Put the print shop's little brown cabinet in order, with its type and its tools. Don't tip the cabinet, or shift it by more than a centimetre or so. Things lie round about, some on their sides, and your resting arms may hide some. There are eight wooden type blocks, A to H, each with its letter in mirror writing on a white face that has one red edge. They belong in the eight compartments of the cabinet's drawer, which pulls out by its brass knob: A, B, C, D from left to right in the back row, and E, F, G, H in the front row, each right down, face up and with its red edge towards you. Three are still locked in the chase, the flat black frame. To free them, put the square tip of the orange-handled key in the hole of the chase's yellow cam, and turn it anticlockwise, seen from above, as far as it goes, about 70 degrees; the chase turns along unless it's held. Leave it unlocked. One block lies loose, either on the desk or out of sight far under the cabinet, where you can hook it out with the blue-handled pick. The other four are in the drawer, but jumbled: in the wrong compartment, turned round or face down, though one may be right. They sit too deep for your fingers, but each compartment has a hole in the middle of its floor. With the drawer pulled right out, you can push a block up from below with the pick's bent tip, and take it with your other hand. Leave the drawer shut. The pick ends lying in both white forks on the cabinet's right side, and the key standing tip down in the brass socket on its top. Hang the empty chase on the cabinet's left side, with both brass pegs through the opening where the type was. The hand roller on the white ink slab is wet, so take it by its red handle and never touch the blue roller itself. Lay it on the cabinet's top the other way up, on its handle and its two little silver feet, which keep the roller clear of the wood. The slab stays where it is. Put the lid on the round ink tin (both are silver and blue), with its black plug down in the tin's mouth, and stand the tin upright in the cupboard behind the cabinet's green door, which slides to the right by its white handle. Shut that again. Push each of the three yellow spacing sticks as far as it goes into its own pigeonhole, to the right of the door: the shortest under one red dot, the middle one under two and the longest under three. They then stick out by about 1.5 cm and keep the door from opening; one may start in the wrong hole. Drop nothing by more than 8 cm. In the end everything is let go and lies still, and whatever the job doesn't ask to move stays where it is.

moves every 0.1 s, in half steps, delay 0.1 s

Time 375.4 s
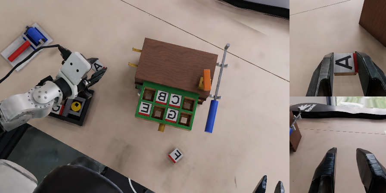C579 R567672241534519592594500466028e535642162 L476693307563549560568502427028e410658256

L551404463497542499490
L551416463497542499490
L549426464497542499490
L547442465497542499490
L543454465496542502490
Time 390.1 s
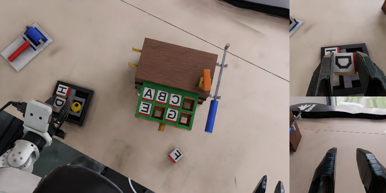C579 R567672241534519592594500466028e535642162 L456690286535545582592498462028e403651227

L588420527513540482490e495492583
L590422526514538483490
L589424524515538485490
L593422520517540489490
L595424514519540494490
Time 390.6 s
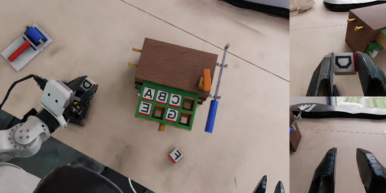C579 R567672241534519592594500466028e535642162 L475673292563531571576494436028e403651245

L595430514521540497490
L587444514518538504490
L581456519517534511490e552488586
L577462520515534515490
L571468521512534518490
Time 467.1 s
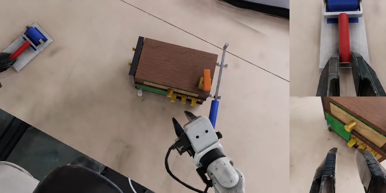C579 R521680274456549575586499551026e551659195 L417704314551567553572500431014e405657246

R489470483523506522500 L500476500
R485456481533508527500 L506462499500502500490
R483444486539508526500 L513452502502502495490
R486448487539508525500 L542456498506510485490
R488454486535508522500 L565462490505516477490
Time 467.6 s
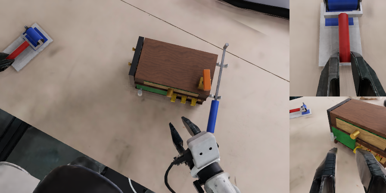C579 R519674270454525585589507545026e546663186 L419699312553567552570499429014e404655245

R489462488527506517500 L570470487505516477490
R487464484527504517500 L572476481504518475490
R486466483528504519500 L578478480505518472490
R487470484524504519500 L569484480504518475490
R486470483523506517500 L575480479504520475490
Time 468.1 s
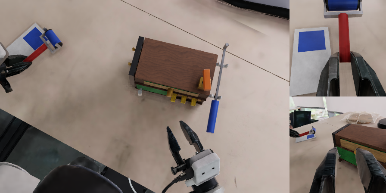C579 R518666267457501590590511542026e539667180 L434695308570555545560490421014e404657243

R485470481524506519500 L579478477503522473490
R483474482524504519500 L571480479504520475490
R482472480524502519500 L572478477504520475490
R482472480523504522500 L574474473505520472490
R483478482520504519500 L568474474504518475490
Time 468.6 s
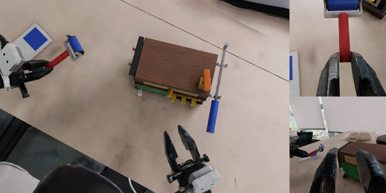C579 R516660264463481591590516540026e531671177 L447693305582543537548484414014e406660243

R483476482522504520500 L570470473504520475490
R481474478523504522500 L573466471505522472490
R482478480520504521500 L565468473504520475490
R477472495519502517500 L564466472505520472490
R474466507519502517500 L569462467505522472490
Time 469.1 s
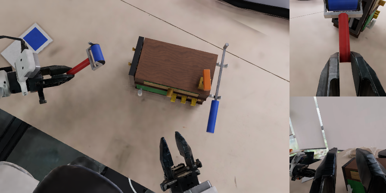C579 R514654261472461588590522539026e523675175 L461688299593527526532480408014e408665243

R474468510516502516500 L563464470504520475490
R480482504508500511500 L561462466504522475490
R486494499503498505500 L565458464507522471490
R488496495 L558462468506520474490
R489496497e507496496 L558460464505522472490
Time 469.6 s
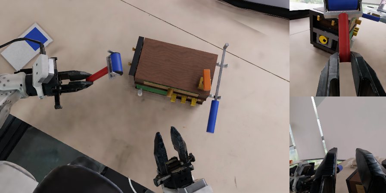C579 R512650263477453585589525538026e519678178 L473681294599510514515479403014e412669244

R489498497e508496498 L562456459505524472490
R488498495 L553460464504520475490
R494500497 L552458462506522474490
R495500498 L557454458506524469490
L548458462506522474490
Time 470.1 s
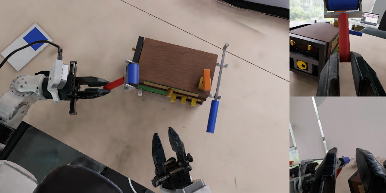C579 R511650263476452585588526539026e520677178 L484674288600492500499482402014e417673246

L546458459506522474490
L550452454508524473490
L542458461505520477490
L540462460506522478490
L540464460506522478490
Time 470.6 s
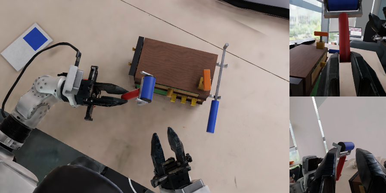C579 R511650263476452584588526539026e520677178 L494666280596475485482488402014e424678249

L542460461507522476490
L528476471506514485490
L522480474505512488490
L521480475505512488490
L523476476504514486490
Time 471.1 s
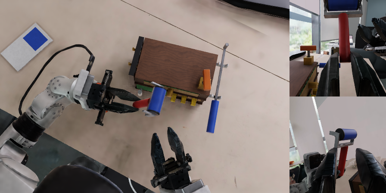C579 R511650263476452584588526539026e520677178 L500660276590465475472494404014e429680251

L520480478503512489490
L518484479503510489490
Re512496500 L516484480503510489490
Re512496500 L516482480503510489490
L514482481502510492490
